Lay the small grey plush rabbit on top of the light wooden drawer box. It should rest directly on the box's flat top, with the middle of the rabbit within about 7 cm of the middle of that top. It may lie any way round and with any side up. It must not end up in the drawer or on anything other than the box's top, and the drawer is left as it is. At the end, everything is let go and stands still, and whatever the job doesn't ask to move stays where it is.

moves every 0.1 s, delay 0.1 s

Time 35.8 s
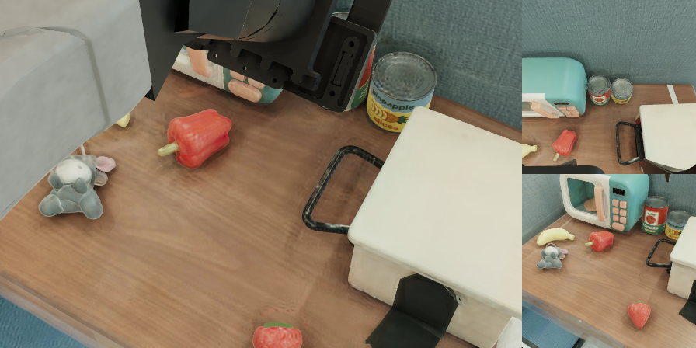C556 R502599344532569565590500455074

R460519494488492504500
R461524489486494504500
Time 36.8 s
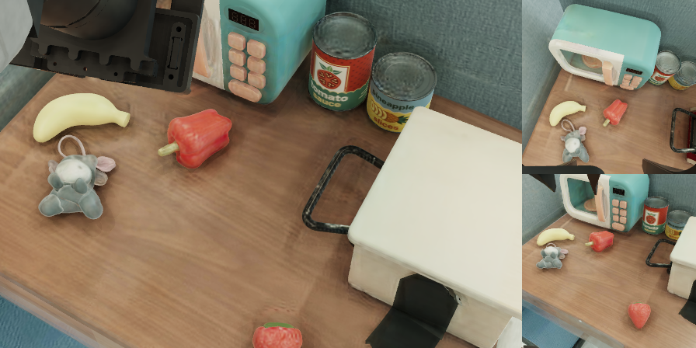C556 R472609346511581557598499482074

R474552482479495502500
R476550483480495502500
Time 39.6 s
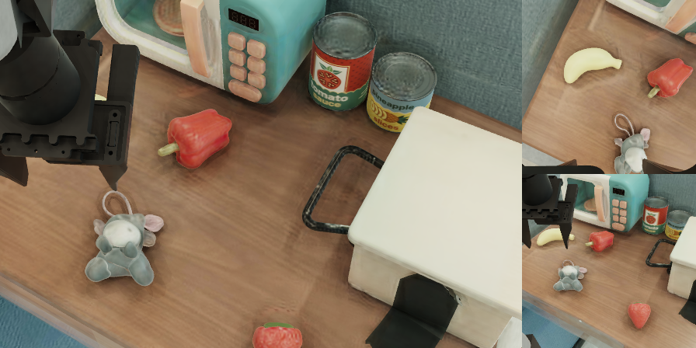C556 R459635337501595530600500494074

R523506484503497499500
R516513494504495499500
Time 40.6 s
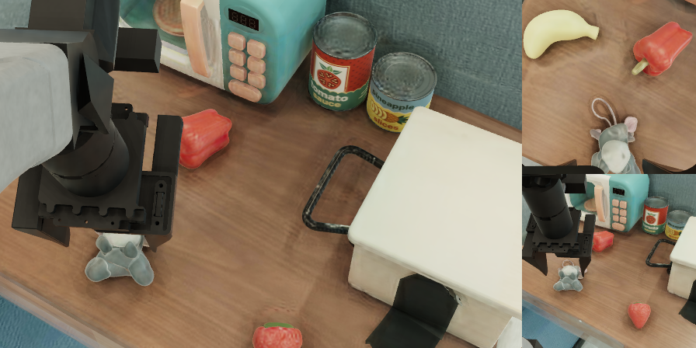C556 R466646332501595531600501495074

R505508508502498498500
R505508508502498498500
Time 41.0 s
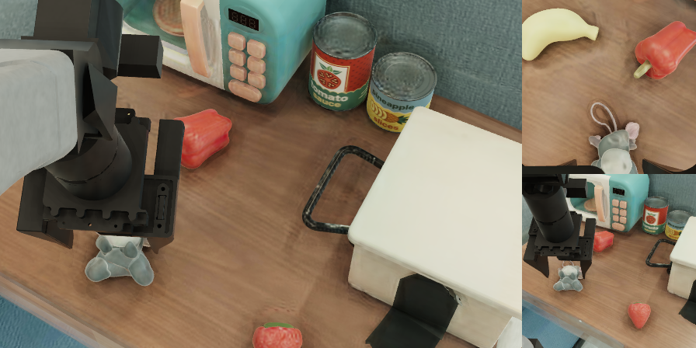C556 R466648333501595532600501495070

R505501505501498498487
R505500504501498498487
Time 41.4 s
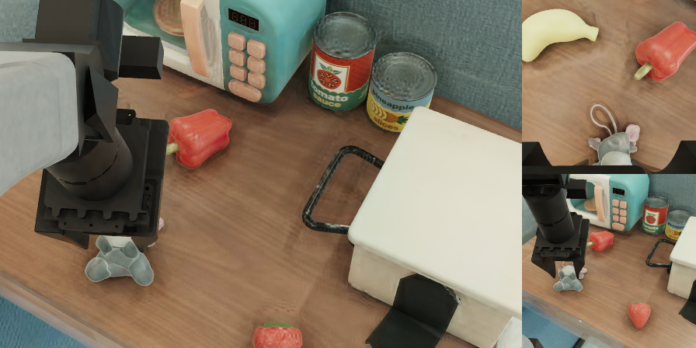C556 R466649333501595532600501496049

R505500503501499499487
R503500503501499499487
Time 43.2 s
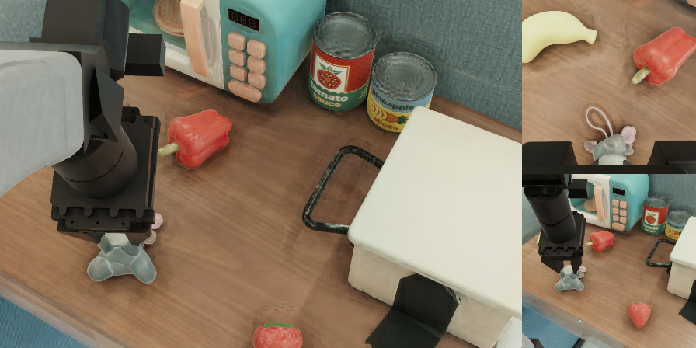C556 R467649334501594533600500497022

R502462499
R508443498
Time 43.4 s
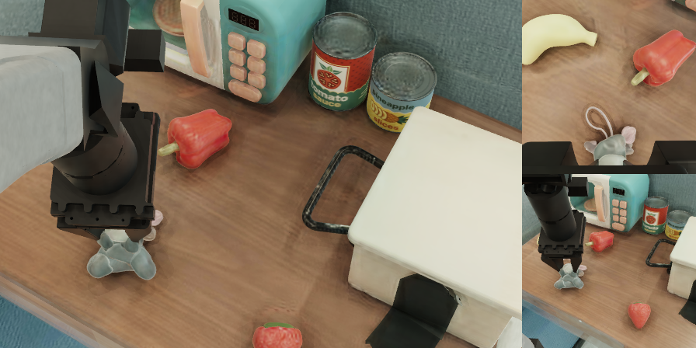C556 R467645336501595533600500497022

R514433493
R526434486498505500490
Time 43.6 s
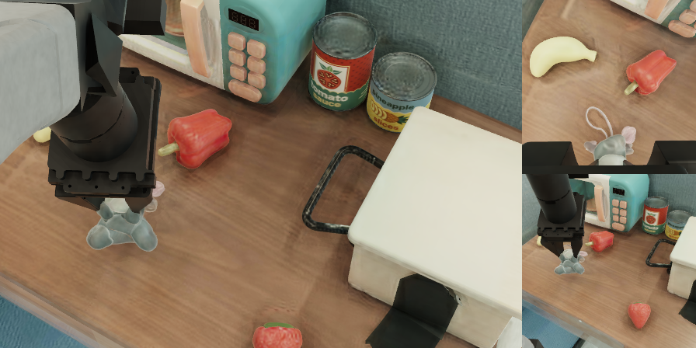C556 R470634339502593536600499496022

R534442479496509501490
R536459475493511502490
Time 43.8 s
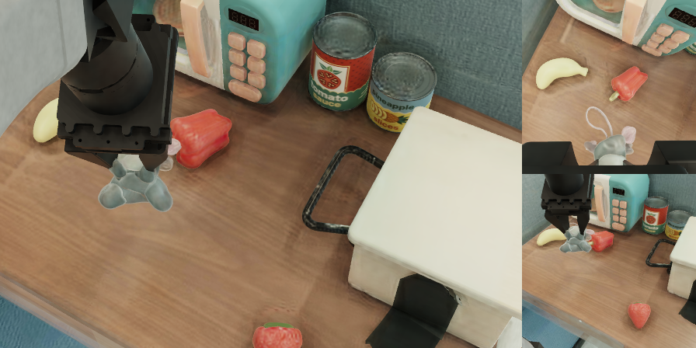C556 R477624340505592539600499491022

R533471474493509502490
R530479477493507503490
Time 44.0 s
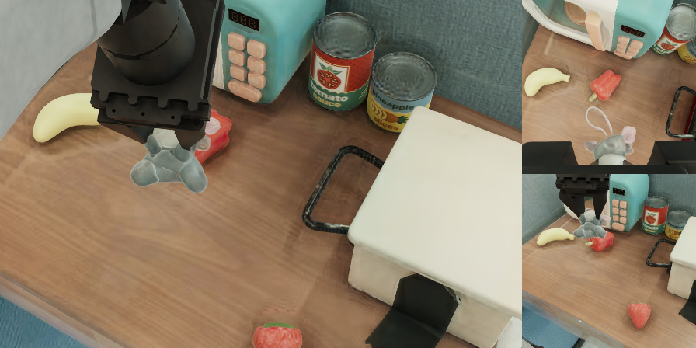C556 R484617339509592538598498483022

R517490481493504503490
R520495485494504504490
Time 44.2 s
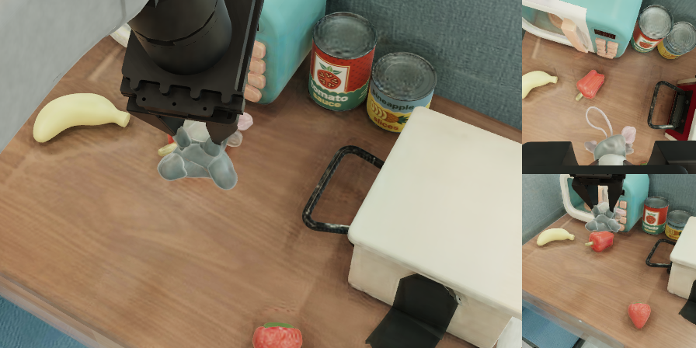C556 R490613337510592537597498477022

R524496487494505504490
R532493489495506504490
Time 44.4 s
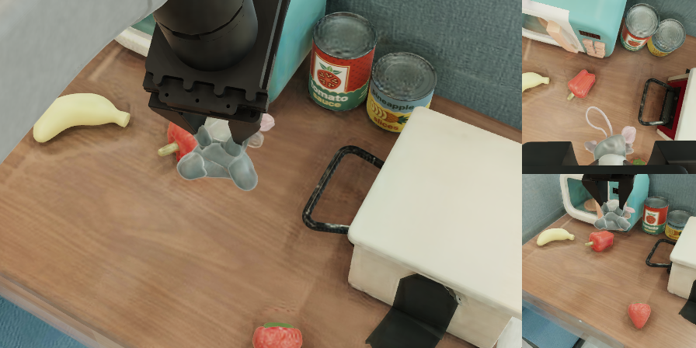C556 R494613336510593534597499475022

R524494491497505502490
R522496492498504502490
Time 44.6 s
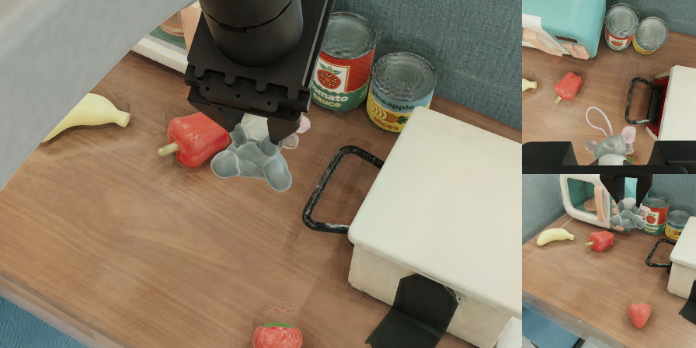C556 R502611335513593534595498469022

R524499491497504503490
R533498493497506503490
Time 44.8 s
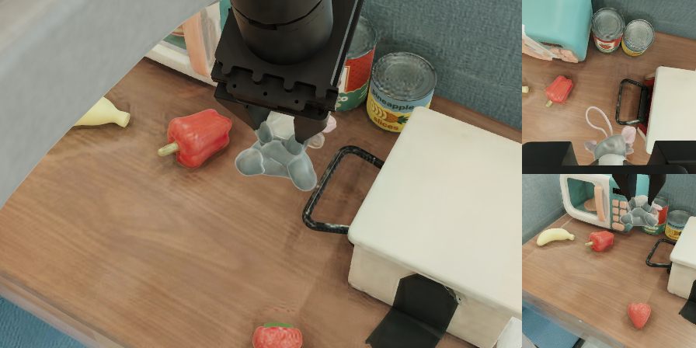C556 R505610335513594533595499468022

R526499493498505503490
R524501493498505503490
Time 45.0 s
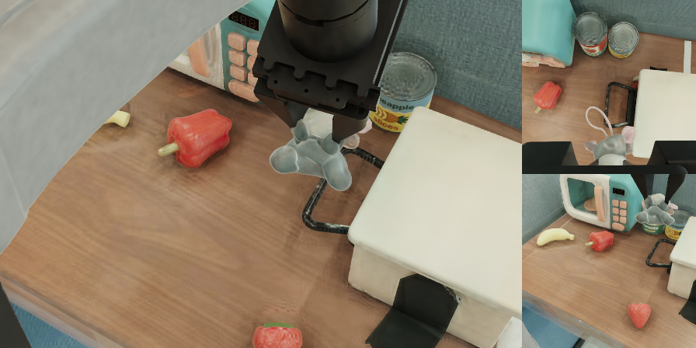C556 R513610335515594532592498462022

R525502493498505503490
R533503495498507503490
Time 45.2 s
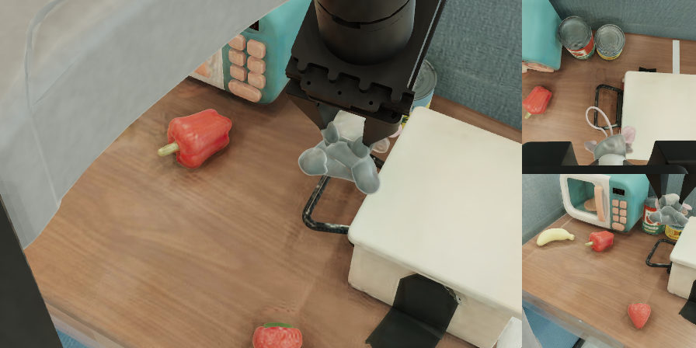C556 R517610334515594531591499460022

R525504495498505503490
R524507494498504503490
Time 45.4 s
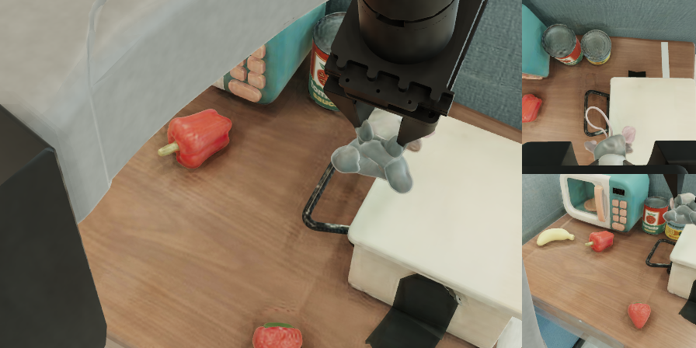C556 R524610334517594530589498454022

R525509495499503503490
R529510496499504503490
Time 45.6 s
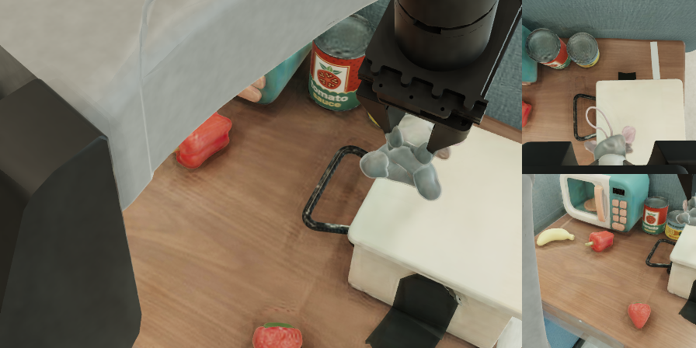C556 R528611334517594530588499453022

R524510496499504502490
R516514497
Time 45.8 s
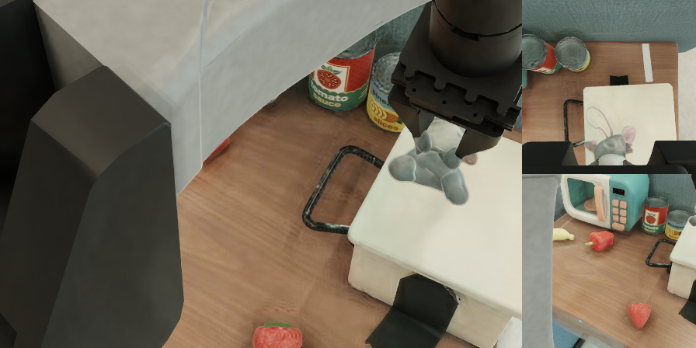C556 R534613333518594528586499449022

R509515499
R509517502
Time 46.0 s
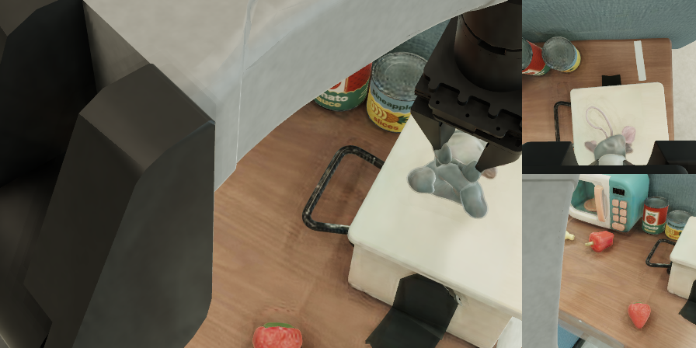C556 R535614332517595528586499449022

R508519503
R507521501
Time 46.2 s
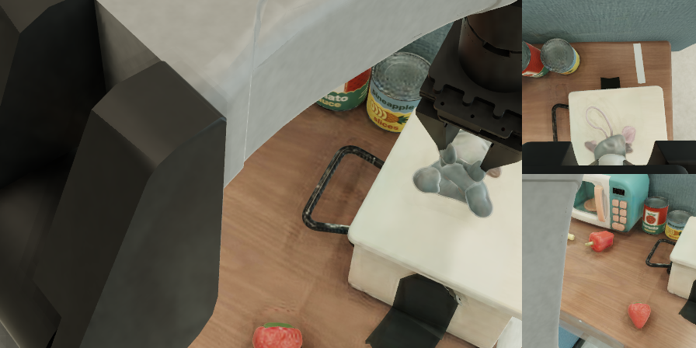C556 R537615333518594528586499449022

R504520500
R503519499
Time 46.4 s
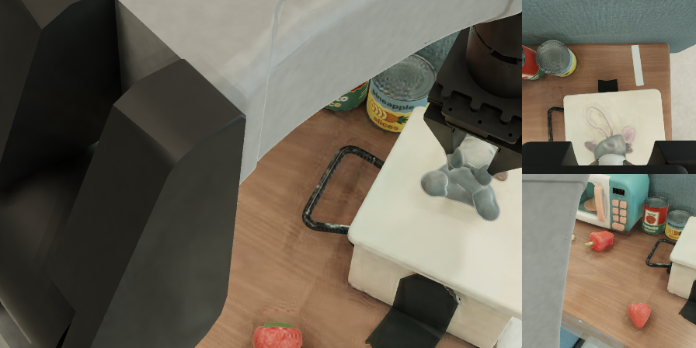C556 R538617333518594528586498449022

R503518500
R503518499
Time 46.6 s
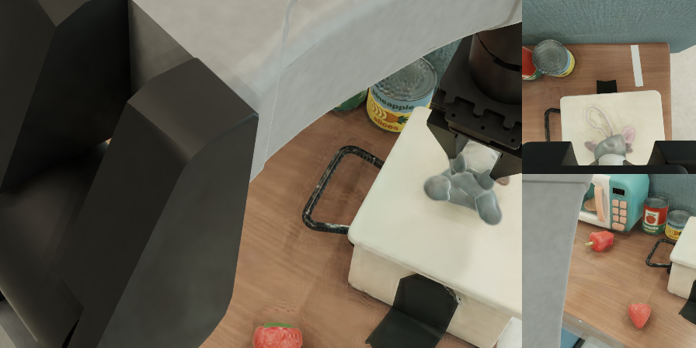C556 R539618333518594529586498450022

R502518499
R500516499500499503490
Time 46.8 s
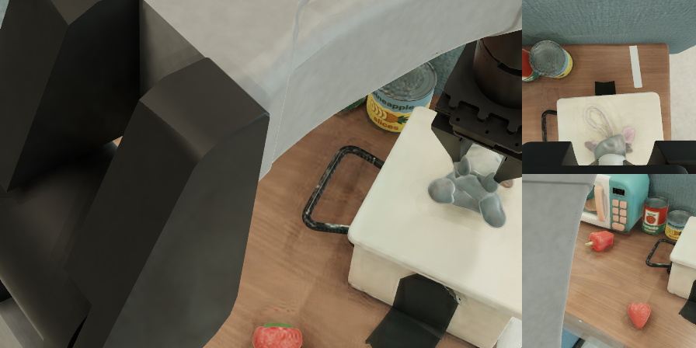C556 R540620333519594529586498449022

R498513499
R497511500
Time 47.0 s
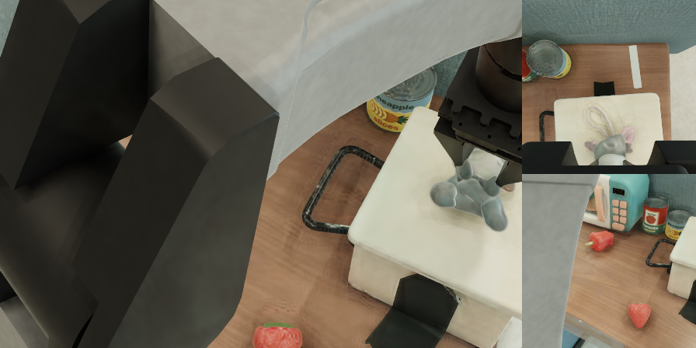C556 R540620333518594529586499450022

R497511500
R497511499
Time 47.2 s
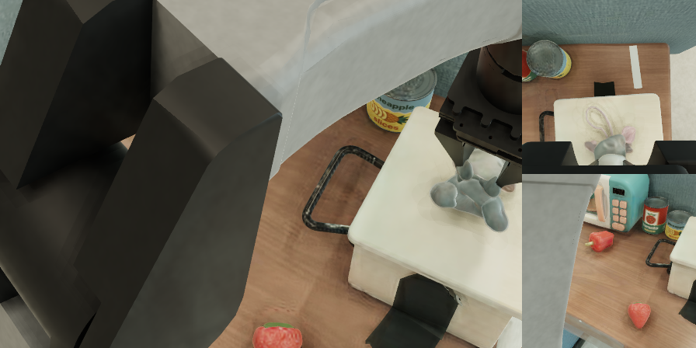C556 R540620333518594529586499450022

R497511499
R497509499
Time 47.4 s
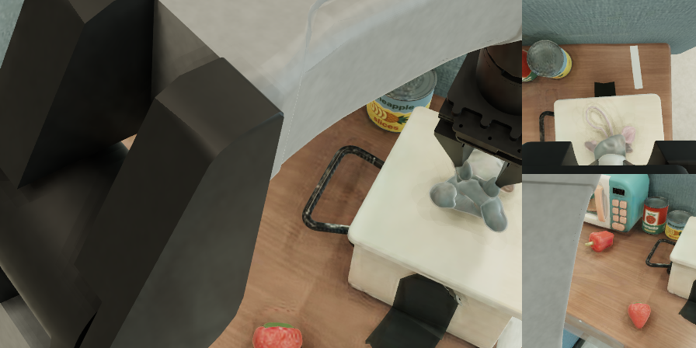C556 R540621333517594529587500450022

R498506499
R500502500
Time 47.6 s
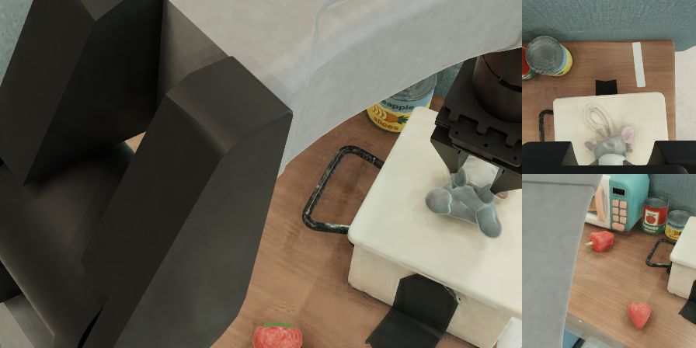C556 R540623333516595529587501450022

hold
hold
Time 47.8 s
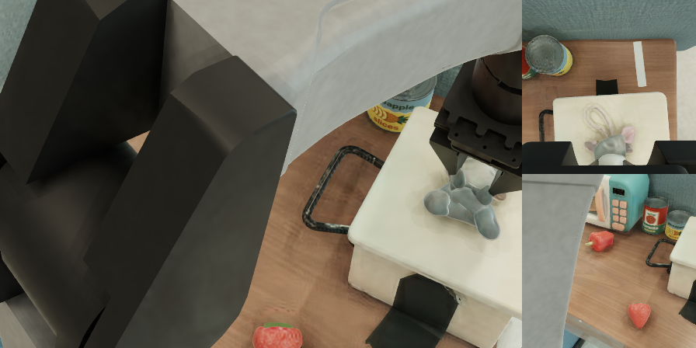C556 R540623333516594529587501450022

hold
hold
R500500500499500500540
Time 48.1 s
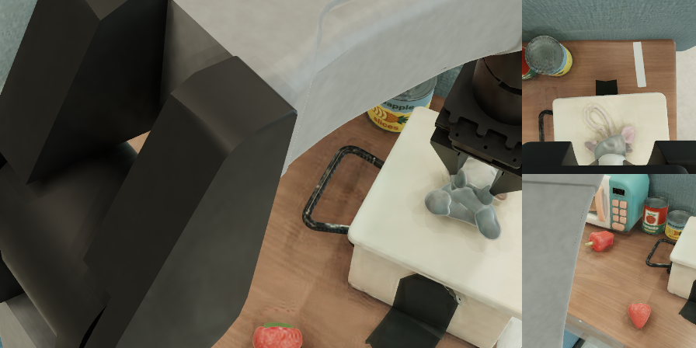C556 R540623333516594529587501450022

R500500500499500500540
R500500500499500500532
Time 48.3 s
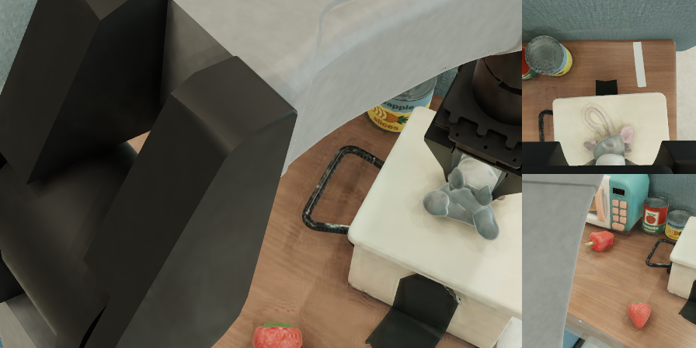C556 R540623333516594529587501450053

R500499500500500500510
hold
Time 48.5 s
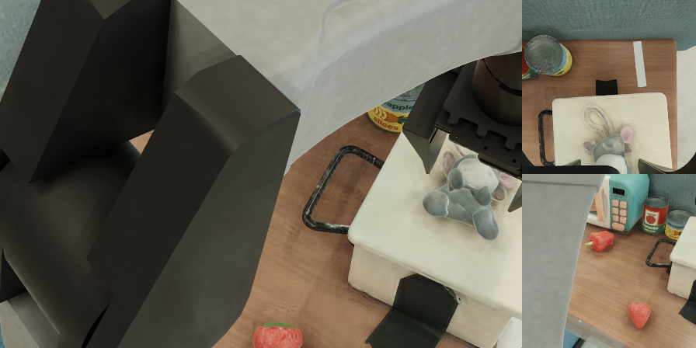C556 R540623333516595529587501450064

hold
hold
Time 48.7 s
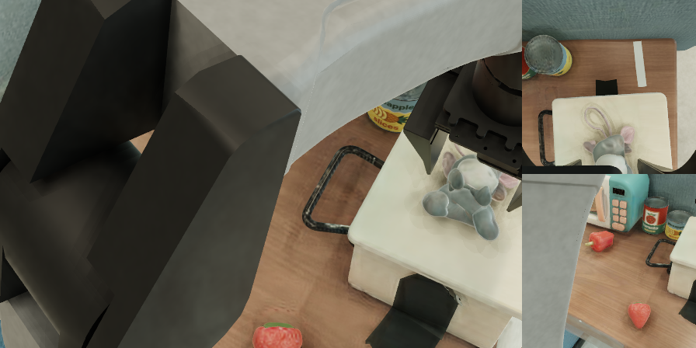C556 R540623333516595529587501450063

R498477498501500498511
R497456495503500498511
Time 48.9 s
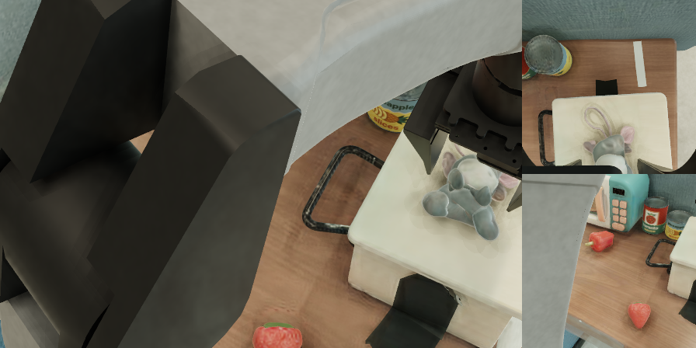C556 R540623333515595529587501450069

R491441485506500496505
R484435474510500494500
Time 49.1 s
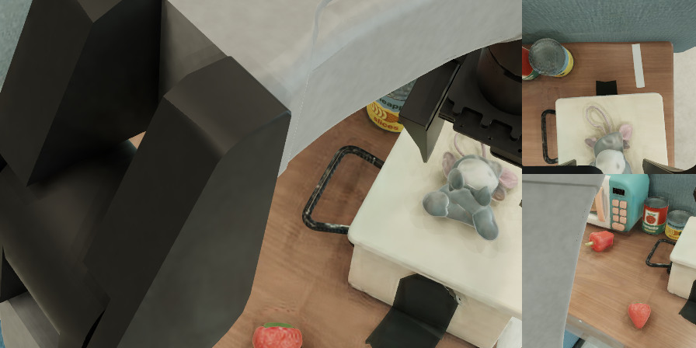C556 R541616333518593531587500450074

R480452473507500496500
R481468481504499498500
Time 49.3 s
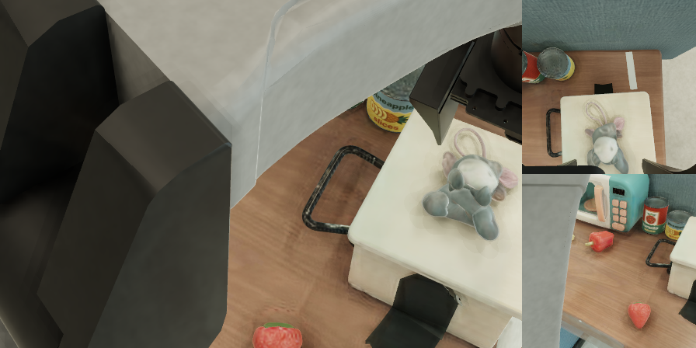C556 R540607329522591536586499449074

R485488491
R487500495499498504500
